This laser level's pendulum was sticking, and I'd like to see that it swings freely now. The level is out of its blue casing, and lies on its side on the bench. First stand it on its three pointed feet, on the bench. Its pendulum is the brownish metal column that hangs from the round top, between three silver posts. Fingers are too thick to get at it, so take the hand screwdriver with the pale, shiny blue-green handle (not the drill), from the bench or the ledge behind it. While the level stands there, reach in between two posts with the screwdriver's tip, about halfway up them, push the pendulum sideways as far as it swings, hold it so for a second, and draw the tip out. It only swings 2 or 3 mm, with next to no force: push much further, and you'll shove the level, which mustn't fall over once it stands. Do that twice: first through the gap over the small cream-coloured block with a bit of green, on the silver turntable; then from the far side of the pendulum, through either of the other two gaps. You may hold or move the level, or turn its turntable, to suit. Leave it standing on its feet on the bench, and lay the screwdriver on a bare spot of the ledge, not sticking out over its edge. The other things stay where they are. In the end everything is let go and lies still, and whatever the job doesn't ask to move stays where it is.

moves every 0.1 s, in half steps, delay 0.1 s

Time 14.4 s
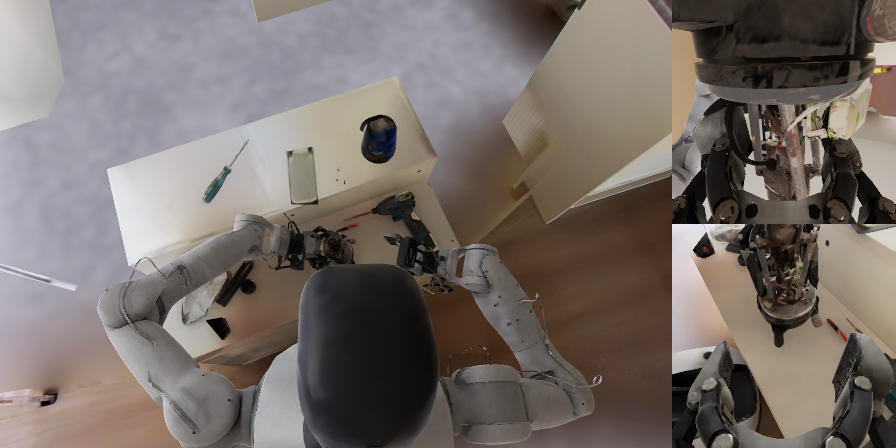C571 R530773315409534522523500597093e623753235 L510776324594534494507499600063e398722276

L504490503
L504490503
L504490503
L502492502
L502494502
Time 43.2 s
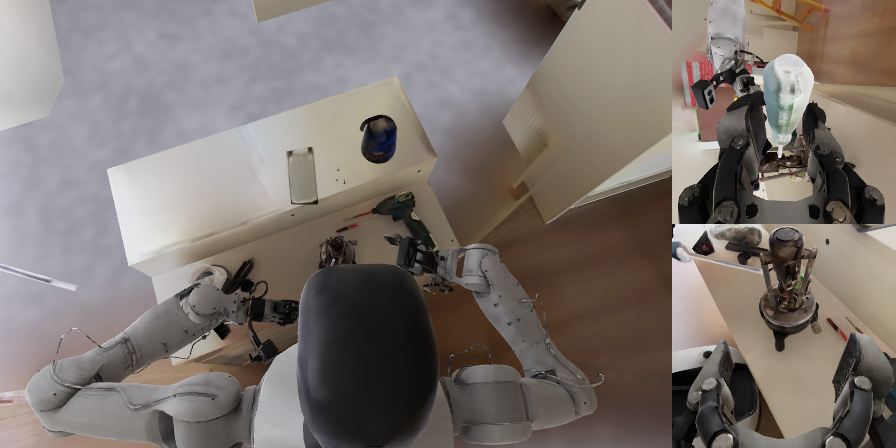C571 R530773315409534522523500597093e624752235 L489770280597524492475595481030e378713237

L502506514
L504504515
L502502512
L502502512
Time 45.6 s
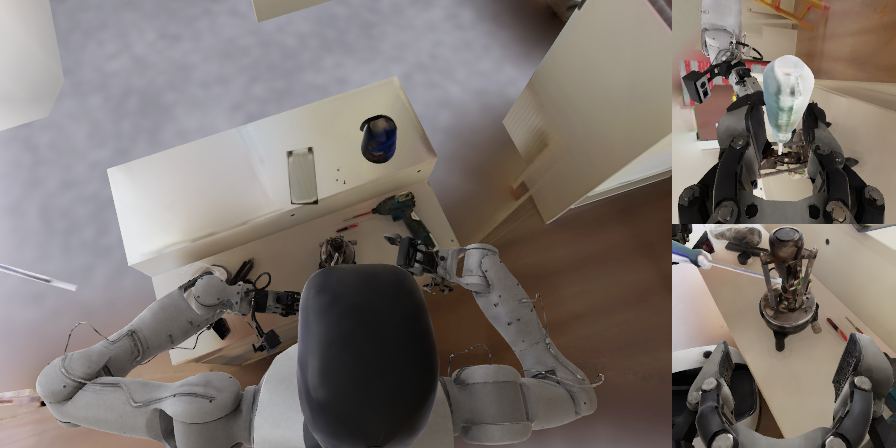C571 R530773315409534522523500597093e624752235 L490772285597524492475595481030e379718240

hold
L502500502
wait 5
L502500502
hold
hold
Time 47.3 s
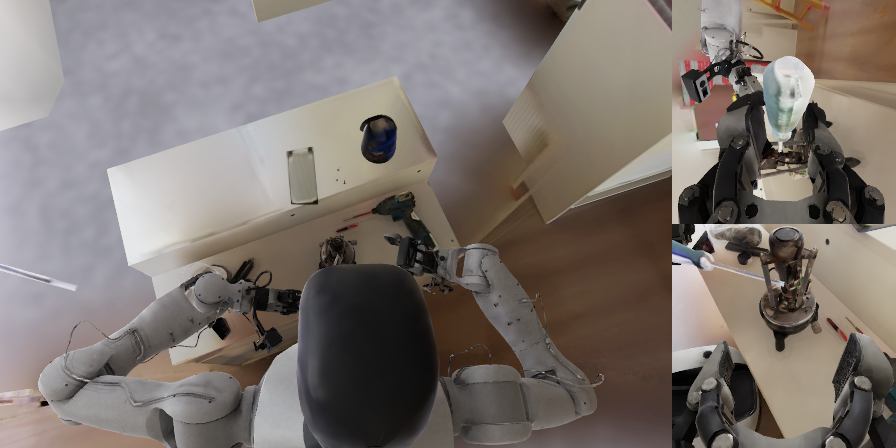C571 R530773315409534522523500597093e624752235 L490772286597524492475595481030e379718241

hold
hold
L500500502
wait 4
L493498491
L485494480
L474490456
L468488439
L475494448
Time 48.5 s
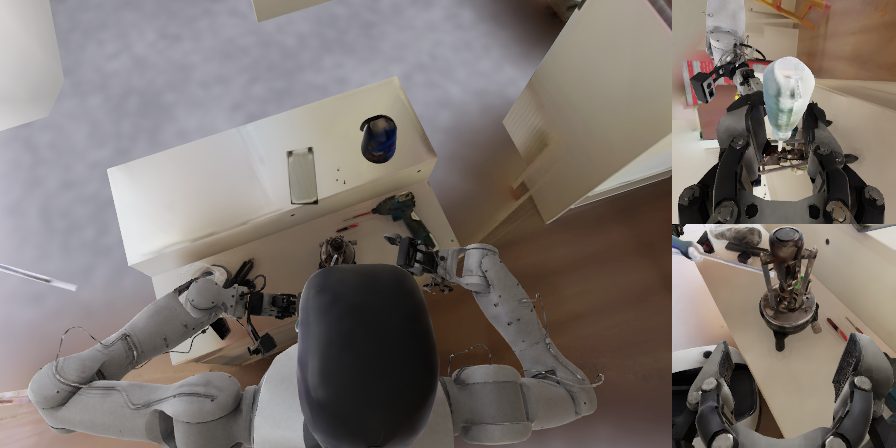C571 R530773315409534522523500597093e624752235 L487769282597524493475595482030e378713237

L460496480499504510490
L441494504501506518490
L432490521505504521490
L449490543509506521490
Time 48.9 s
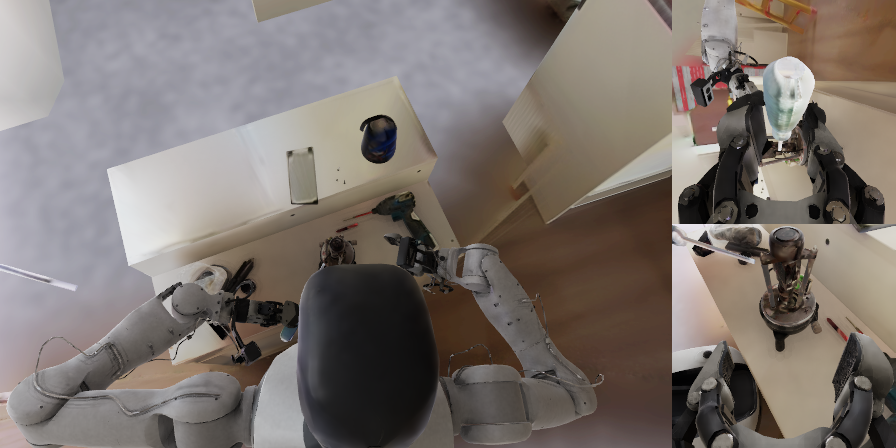C571 R530773315409534522523500597093e624752235 L476768279594533489465592483030e376705233

L465488562509508521490
L474484571511508522490
L483488548508506513490
L493486550510506514490
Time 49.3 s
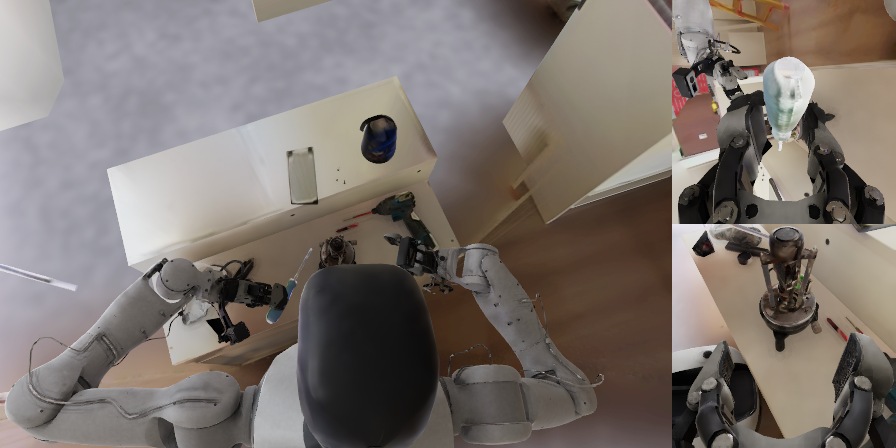C571 R530773315409534522523500597093e624752235 L470765291588546487452587490030e377706236

L496488560510508518490
L498480574514510518490
L497486552510506512490
L499484552510506512490e513532536
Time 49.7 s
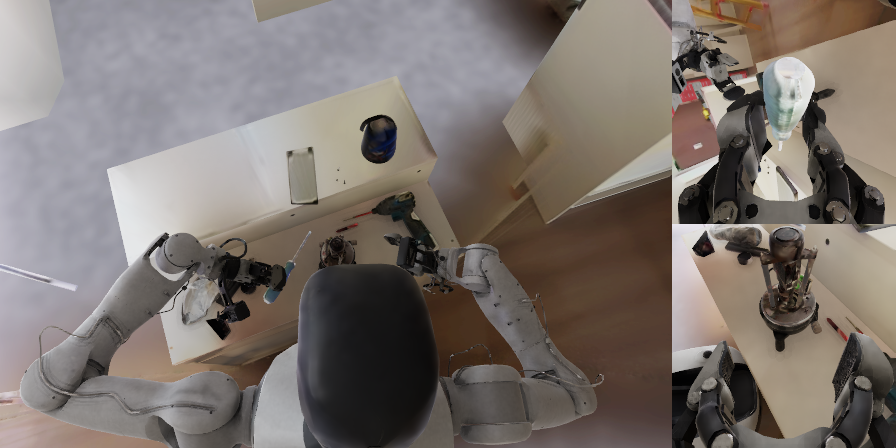C571 R530773315409534522523500597093e624752235 L469763303581557486442582499030e379711245

L498488560512508518490e521536551
L504482573516510516490
L501486551511506510490
L499486552511506510490
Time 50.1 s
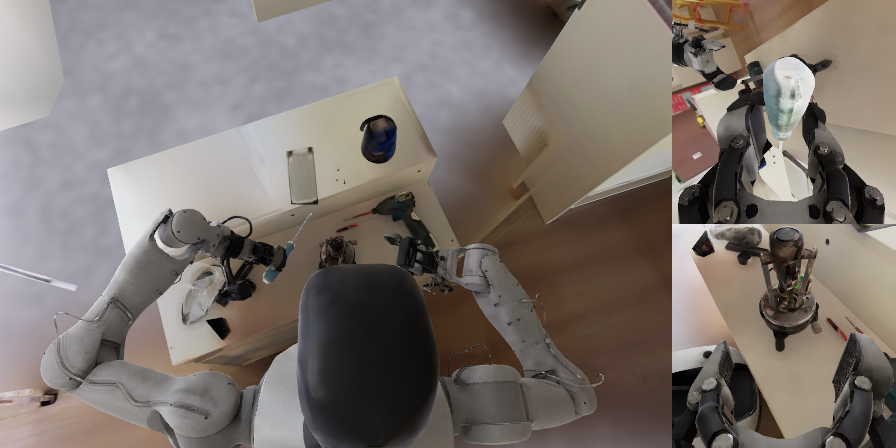C571 R530773315409534522523500597093e624752235 L468760314574566487434575509030e383716254

L493492562514508518490
L496488572516510518490
L498494542509506511490
L494498544509506511490e513474534
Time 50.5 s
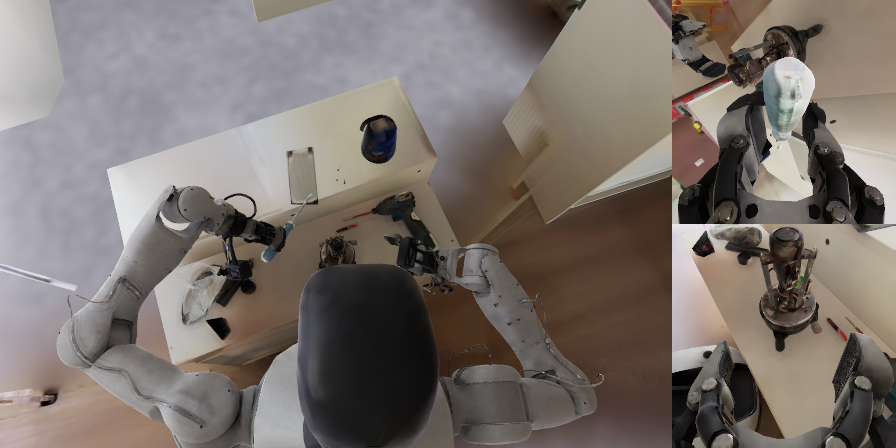C571 R530773315409534522523500597093e624752235 L467757326566575490428566519030e387716264

L484502554512510516490e518466543
L482496568517510521490
L478498568517508521490
L475500565518510519490
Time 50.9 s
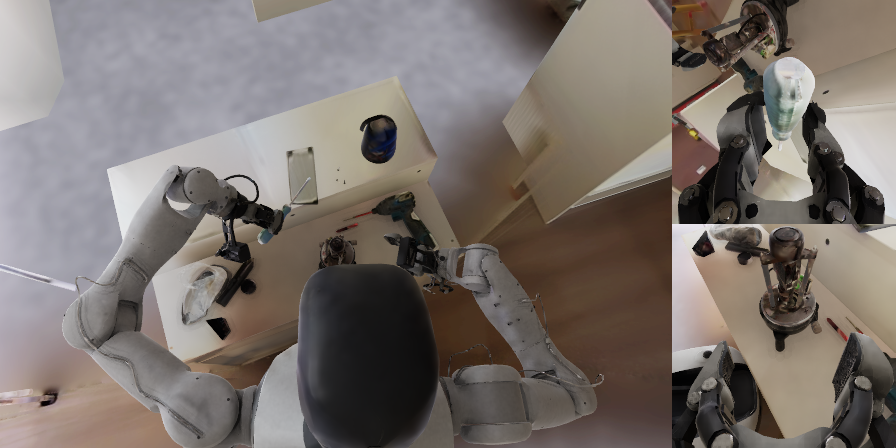C571 R530773315409534522523500597093e624752235 L464756339555583495422554531030e391711272

L473502561516508518490e520462531
L468506558516508518490e516456527
L457508561518508519490
L457508559518508519490
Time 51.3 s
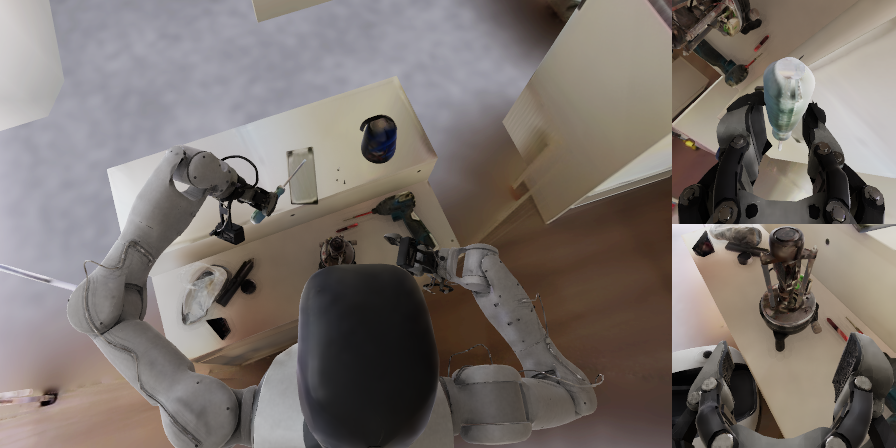C571 R530773315409534522523500597093e624752235 L457756352545589503419540543030e395705278

L456510554516508518490
L452512552516508518490e510466512
L446516553518506519490e507462509
L461510531510502514490
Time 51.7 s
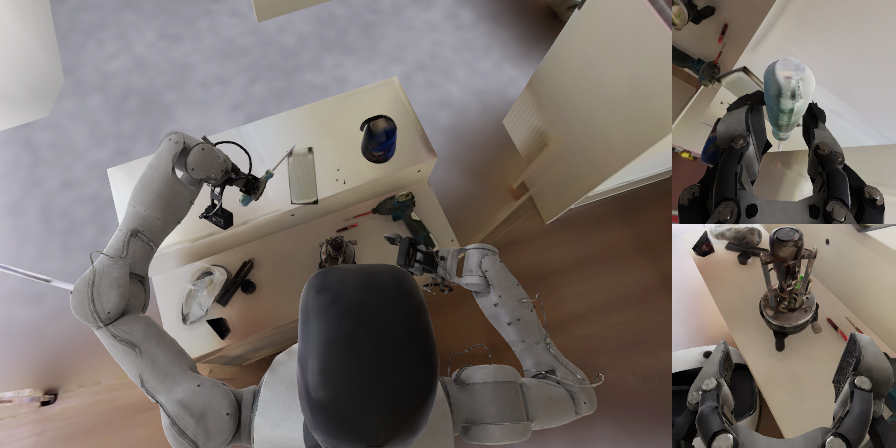C571 R530773315409534522523500597093e624752235 L449757364535593513418524552030e398701281

L460514527509504511490
L451520535514506514490
L437524544516506516490e502476502
L458518526509504511490e504470503
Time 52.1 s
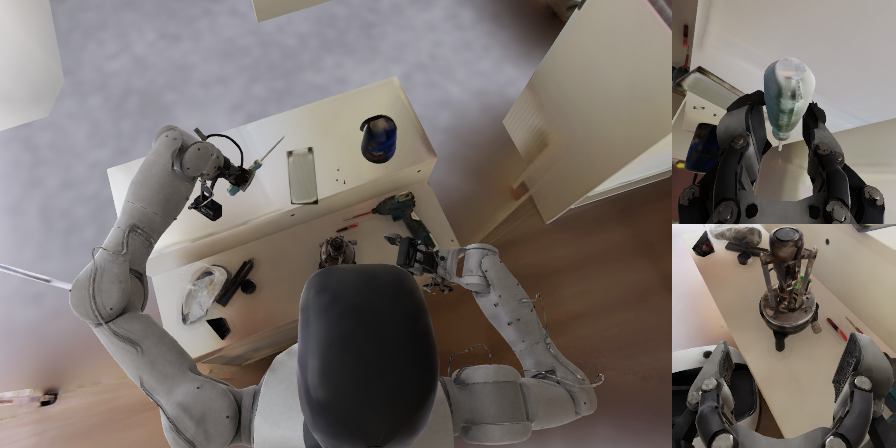C571 R530773315409534522523500597093e624752235 L441759371528594521419512557030e398698281

L459524518507502511490
L467532518507504509490
L468538514505502509490
L475536509503500506490e504486503
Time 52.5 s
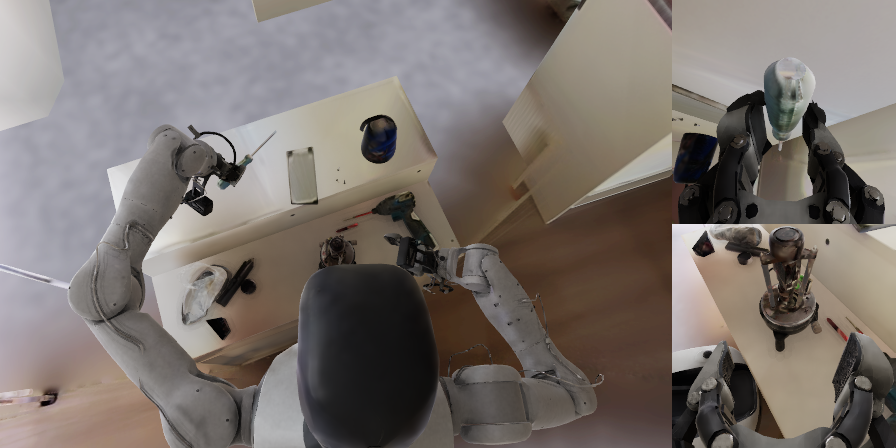C571 R530773315409534522523500597093e624752235 L434763376523594526419504559030e399696282

L479530505503502505490e506478503
L479518503501502506490
L486516500
L494518497
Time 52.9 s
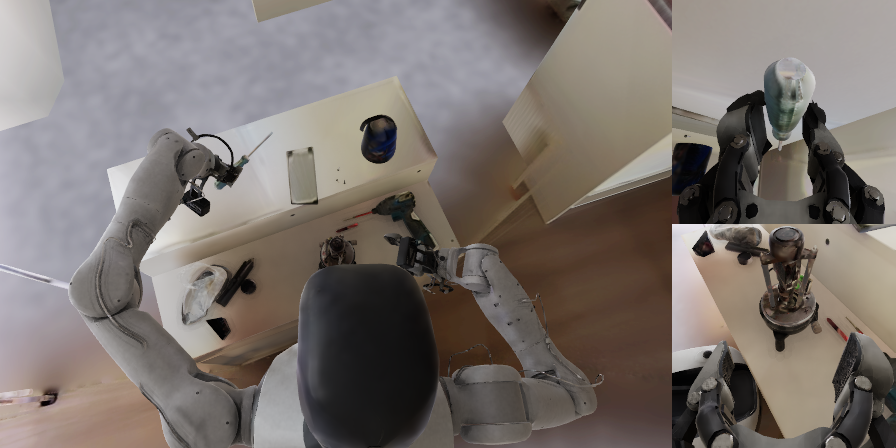C571 R530773315409534522523500597093e624752235 L432766377522593528420501559030e400693282

L495522495e508482503
L493524495e509476505
L488520496
L490518499
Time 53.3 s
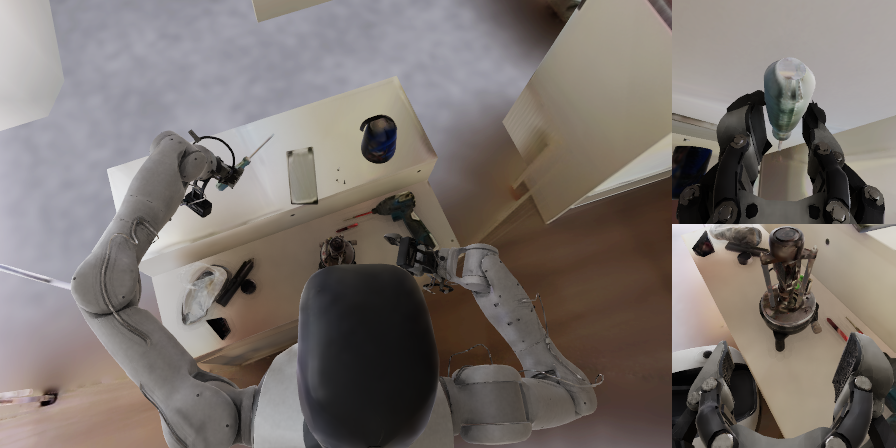C571 R530773315409534522523500597093e624752235 L432769377522593528420501559030e401691283

L492518497
L493514495e506486503
L493512495e506484503
L492506497
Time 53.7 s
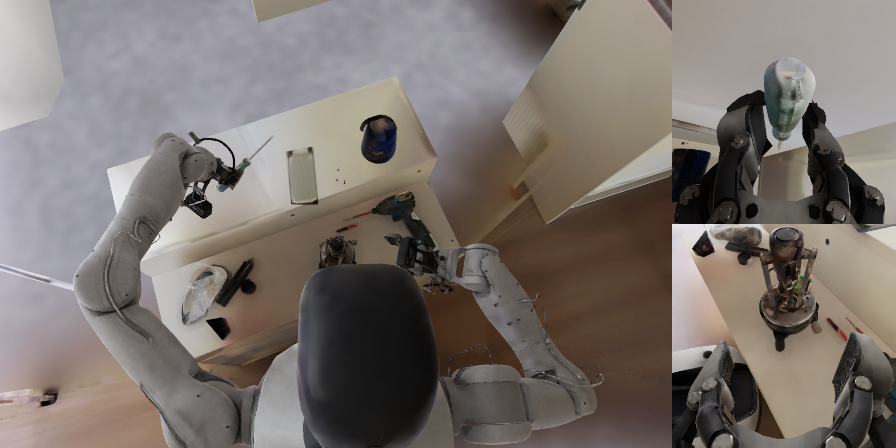C571 R530773315409534522523500597093e624752235 L432770377522594528420501559030e402690283

L494506497
L494506497
L494506497
L496504497
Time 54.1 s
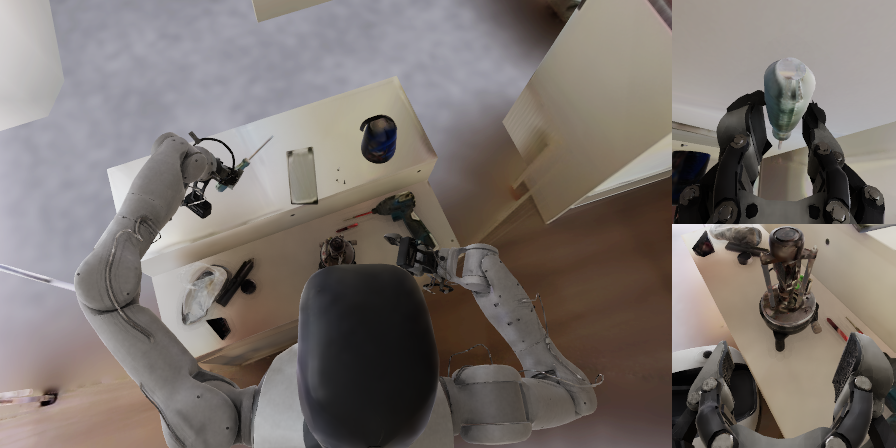C571 R530773315409534522523500597093e624752235 L431771377522594527420501559030e402690284

hold
hold
hold
L500500500502500502537
L500500500502500502537
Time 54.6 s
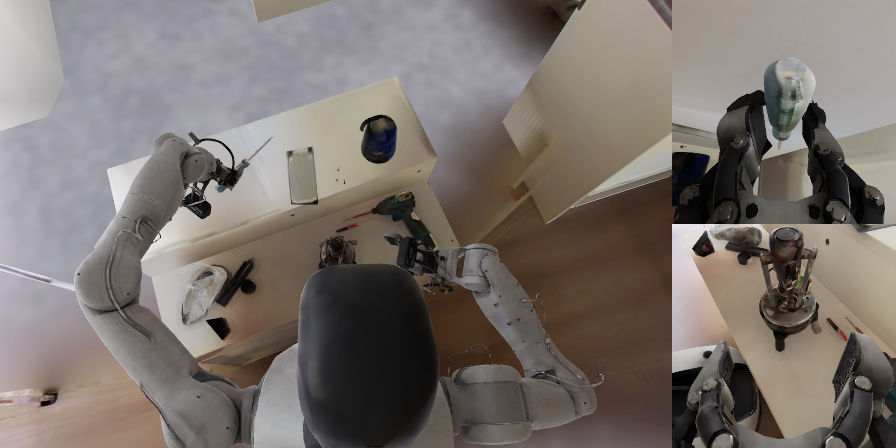C571 R530773315409534522523500597093e624752235 L431771377521594528419500559034e402689283

L500500498500500500531
L496502499500500500512
hold
hold
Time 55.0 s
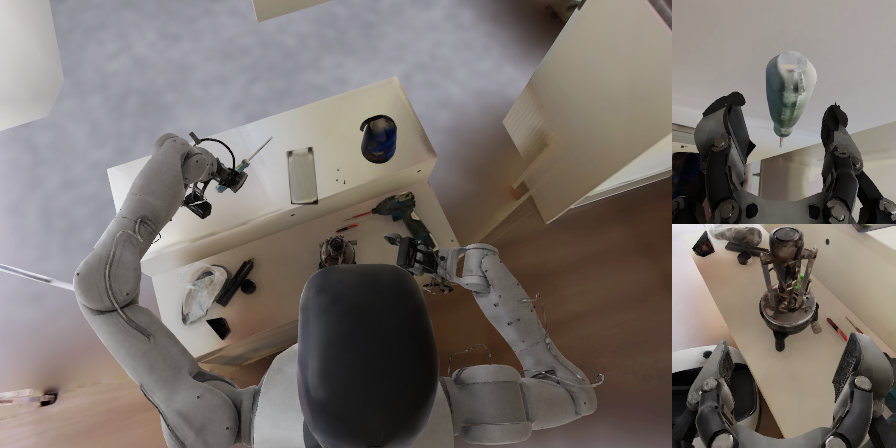C571 R530773315409534522523500597093e624752235 L431771377521594528420500560064e402689283

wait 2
L499476496
L497450494
L495414493
L497392494e495444479
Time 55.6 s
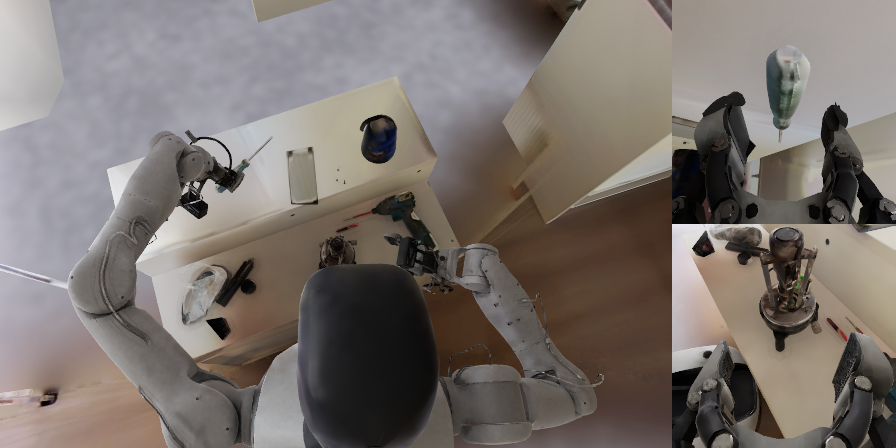C571 R530773315409534522523500597093e624752235 L429764375520594526419500559065e401686281

L502422500e502458488
L500470502
L503500496
hold
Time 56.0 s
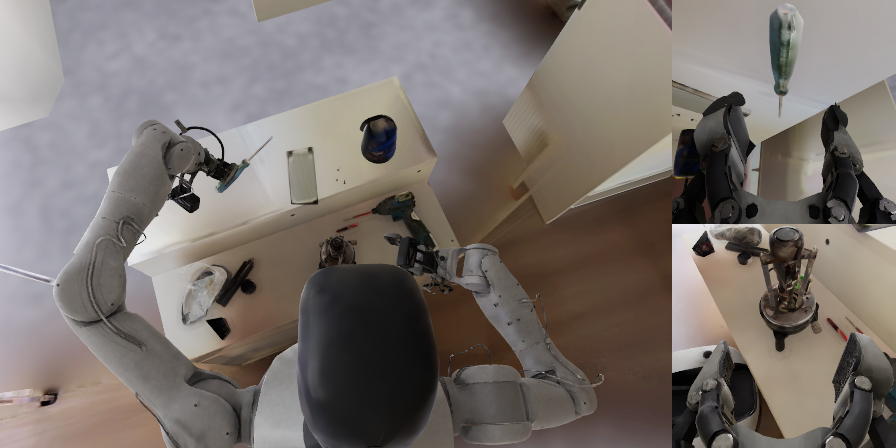C571 R530773315409534522523500597093e624752235 L429754375521594528419500559065e400681279

hold
hold
hold
hold
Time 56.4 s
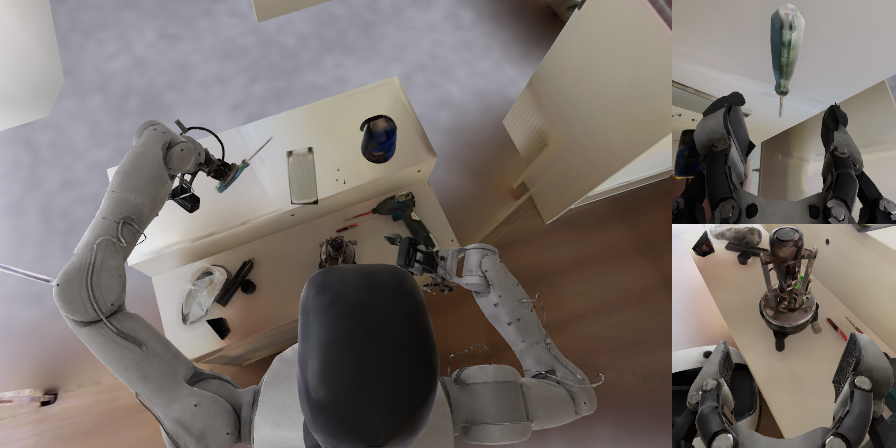C571 R530773315409534522523500597093e624752235 L429754375521594528419500559065e400681279

hold
hold
hold
hold
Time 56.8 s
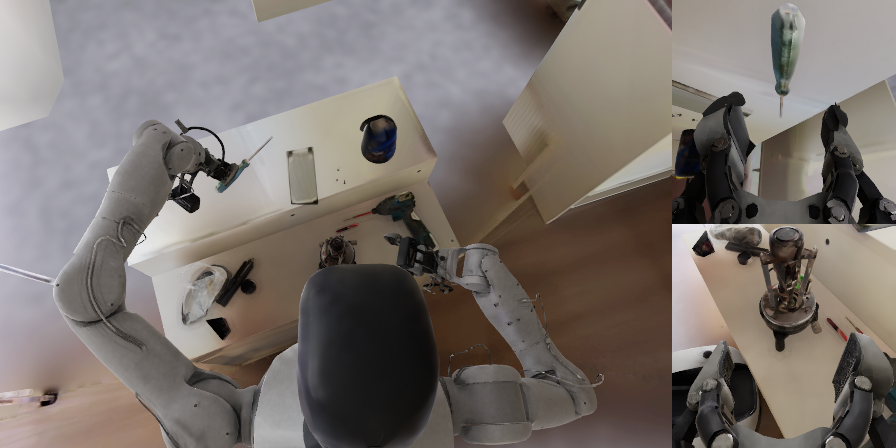C571 R530773315409534522523500597093e624752235 L429754375521594528420500559065e400681279

hold
hold
hold
hold
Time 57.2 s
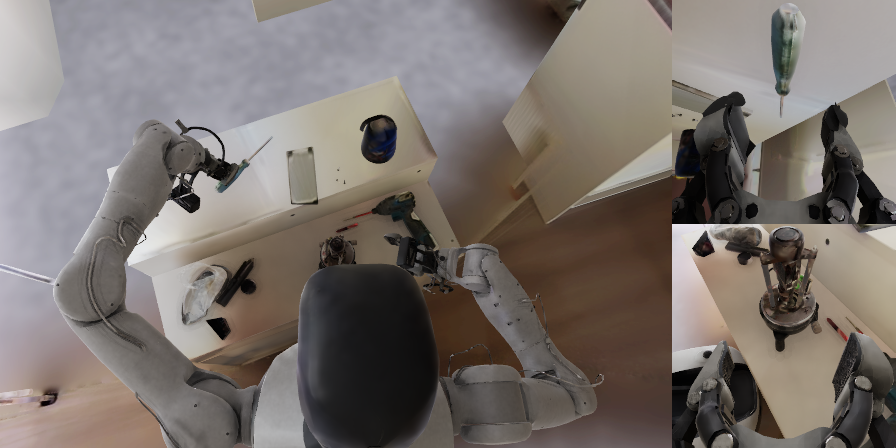C571 R530773315409534522523500597093e624752235 L429754375521594528420500559065e400681279

done
